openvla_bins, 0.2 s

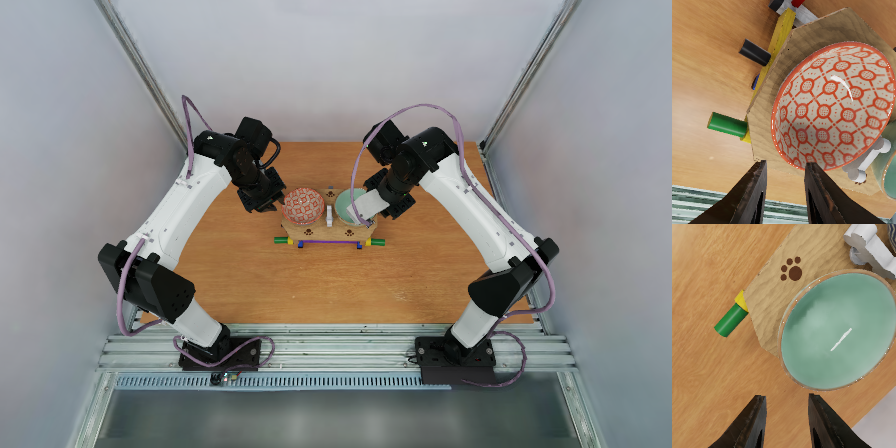R 100 -39 709, -17 32 93, -63 -76 15, 23. L -146 -50 742, 26 33 91, 82 -57 -3, 22. Camera 858, 0 -51 -86

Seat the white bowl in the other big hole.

128 128 128 128 128 128 65 128 126 124 128 128 128 64
